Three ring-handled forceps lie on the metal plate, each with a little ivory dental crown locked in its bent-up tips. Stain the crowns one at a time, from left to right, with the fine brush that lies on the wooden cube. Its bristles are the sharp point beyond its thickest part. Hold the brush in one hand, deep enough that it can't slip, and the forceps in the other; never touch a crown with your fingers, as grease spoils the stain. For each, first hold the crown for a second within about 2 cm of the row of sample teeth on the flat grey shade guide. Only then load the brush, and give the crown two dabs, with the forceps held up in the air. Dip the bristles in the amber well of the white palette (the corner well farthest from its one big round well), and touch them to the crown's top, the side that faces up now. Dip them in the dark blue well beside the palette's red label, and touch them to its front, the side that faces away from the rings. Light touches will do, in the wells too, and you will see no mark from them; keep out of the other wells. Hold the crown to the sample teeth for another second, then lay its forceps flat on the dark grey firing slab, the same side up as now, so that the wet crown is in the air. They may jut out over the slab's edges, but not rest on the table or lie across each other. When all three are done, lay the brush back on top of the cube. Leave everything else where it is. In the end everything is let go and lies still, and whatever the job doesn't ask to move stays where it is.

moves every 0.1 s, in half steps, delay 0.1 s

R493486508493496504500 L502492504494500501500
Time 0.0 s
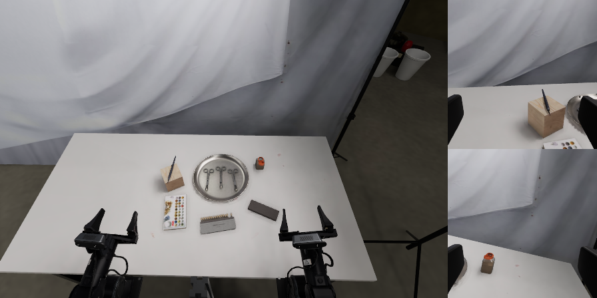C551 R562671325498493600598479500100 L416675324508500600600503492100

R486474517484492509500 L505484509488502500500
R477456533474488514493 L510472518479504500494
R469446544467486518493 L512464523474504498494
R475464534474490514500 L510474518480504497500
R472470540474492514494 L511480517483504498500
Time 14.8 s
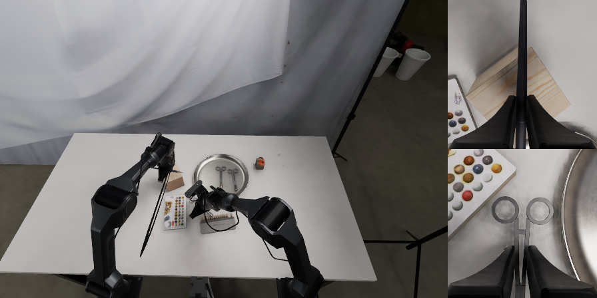C551 R475733358466588533569500572011 L440711388486597518513484598008

L500526491499460498493
L501530493497474499493
L502532495496486502493
L503532496
L501534497
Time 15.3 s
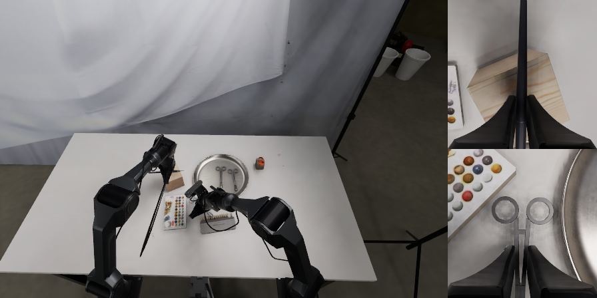C551 R475733358466588533570500572011 L440713387484597516495483598008

L502534499
L503530496
L503524496
L502522495
L502520495
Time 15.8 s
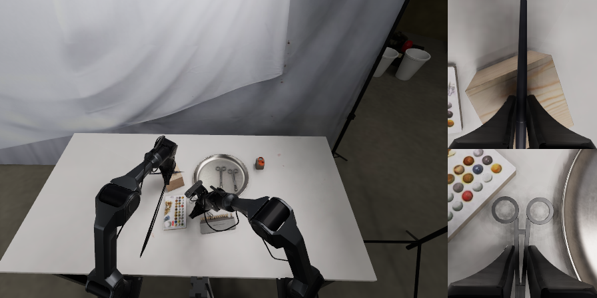C551 R475733358466588533570500572011 L440715387483597516494483598008

L502520495
L502520495
L502516495
L501510497
L500506500
L500504500
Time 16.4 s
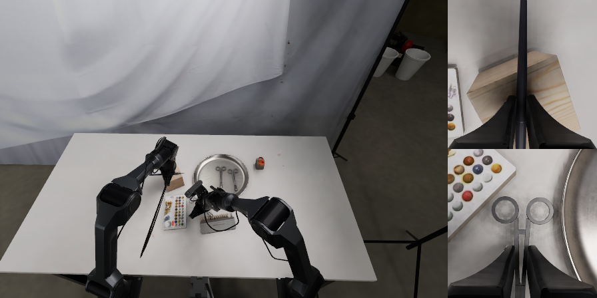C551 R475733358466588533570500572011 L440717387483597515495484599008

L500504500
L500504500
L500504500
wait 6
L500502500499500498514
L500502500501500497510
L499502498499500498506
L501504493
L501504493
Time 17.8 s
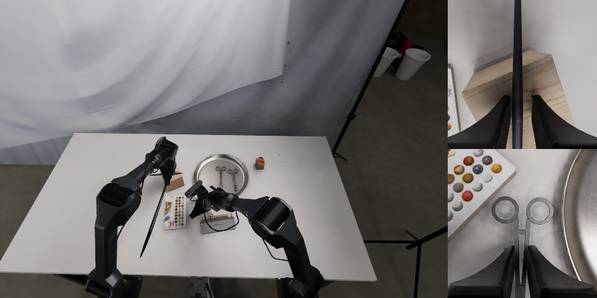C551 R475733358466588533570500572011 L440716388483597517495482598018

L501504493
L496488493
L493472492
L490466494500502487500
L488460495502502474500
L484456500506504460500
L483450507510506456500
L485448515515508453507
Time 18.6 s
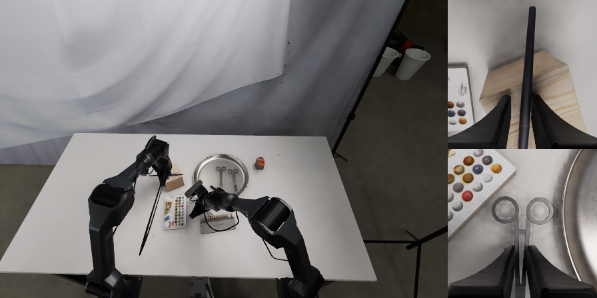C551 R475733358466588533570500572011 L437716384500599511493489599017

L487448514515508453507
L488452511515508453510
L489452508513508454507
L488454507513508454509
L487452509514508456506
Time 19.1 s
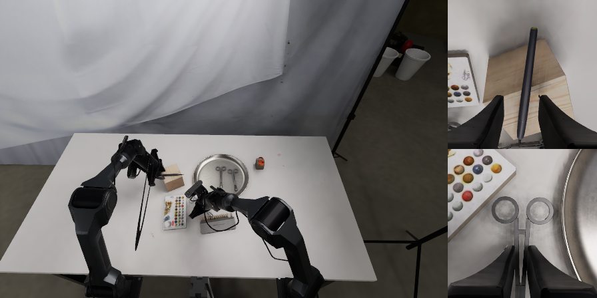C551 R475733358466588533570500572011 L434713384534593513492489599032

L491456509515506469500
L494456506513506470507
L495460503510508469506
L495460503510508472500
L492464502510506472500
